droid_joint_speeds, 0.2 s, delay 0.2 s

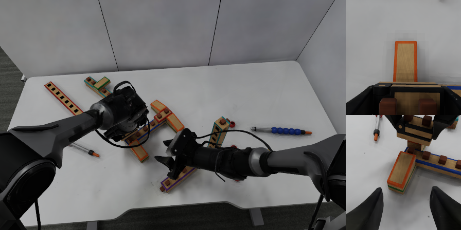R joints 46 104 -37 -23 -33 12, 259 30 103, 42 76 -49, 87 -49 -1, 46. L joints -32 111 -75 24 57 -85, 350 148 88, 24 23 -94, 61 -79 -4, 63. Camera -3 8 704, 54 -2 -84, -5 -100 -1

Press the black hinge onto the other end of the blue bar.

[0.00, 0.00, 0.00, 0.00, 0.00, 0.00, 0.54, -0.01, 0.03, 0.02, 0.02, -0.02, -0.05, 0.78]
